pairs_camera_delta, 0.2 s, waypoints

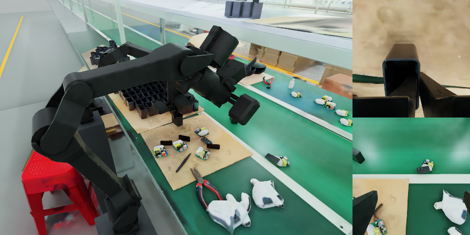R 162 -29 558, 66 33 68, 49 49 -72, 86. L -7 -5 917, 1 83 56, -81 34 -48, 0. Camera 568, -1 -83 -56

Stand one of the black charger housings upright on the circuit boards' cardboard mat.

R: position x=+0 y=+0 z=+0 | L: position x=+2 y=+4 z=-4 rotation rx=+0.0 ry=-0.4 rz=-0.4 grip=-1
